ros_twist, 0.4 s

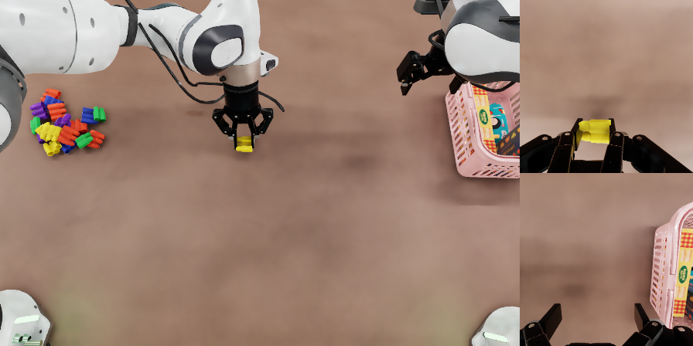R 461 -320 220, -1 -1 -100, 5 -100 1, 91. L 428 50 34, -41 -4 -91, 3 -100 3, 37. Camera -2 0 892, 38 1 -93, 3 -100 0

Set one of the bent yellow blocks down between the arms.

right_twist: {linear: {x: -0.002, y: 0.002, z: -0.003}, angular: {x: 0.00, y: 0.00, z: 0.00}}
right_gripper: {position: 0.091}
left_twist: {linear: {x: -0.001, y: 0.000, z: -0.002}, angular: {x: 0.01, y: 0.01, z: 0.00}}
left_gripper: {position: 0.000}
